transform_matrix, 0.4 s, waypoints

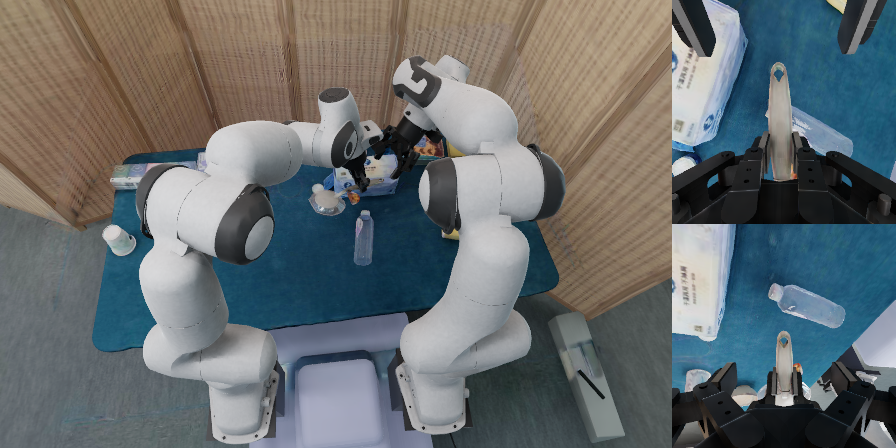R 525 -158 232, -34 49 -80, -91 -40 14, 85. L 488 -86 202, -7 -23 -97, -91 -37 15, 19. Camera -186 15 1154, 50 -2 -87, -4 -100 0
right matrix: 0.246 -0.906 -0.343 0.525 -0.774 -0.397 0.493 -0.158 -0.583 0.145 -0.800 0.232; gripper: 0.085
left matrix: 0.398 -0.915 -0.066 0.488 -0.898 -0.374 -0.231 -0.086 0.187 0.152 -0.971 0.202; gripper: 0.019

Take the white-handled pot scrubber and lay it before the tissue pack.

right matrix: 0.247 -0.907 -0.342 0.515 -0.776 -0.396 0.491 -0.146 -0.581 0.144 -0.801 0.212
left matrix: 0.399 -0.915 -0.067 0.487 -0.898 -0.375 -0.232 -0.086 0.187 0.152 -0.970 0.202; gripper: 0.000
